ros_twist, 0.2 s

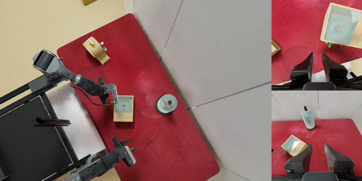R 213 -303 258, 75 4 -66, 3 -100 -3, 36. L 218 31 117, 18 -6 -98, -30 -95 0, 26. Camera 283 -223 1397, 8 14 -99, 88 -48 0

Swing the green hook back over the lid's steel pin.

right_twist: {linear: {x: 0.001, y: -0.001, z: 0.002}, angular: {x: 0.00, y: 0.00, z: 0.00}}
right_gripper: {position: 0.037}
left_twist: {linear: {x: -0.020, y: -0.054, z: -0.019}, angular: {x: -0.02, y: -0.03, z: -0.24}}
left_gripper: {position: 0.025}
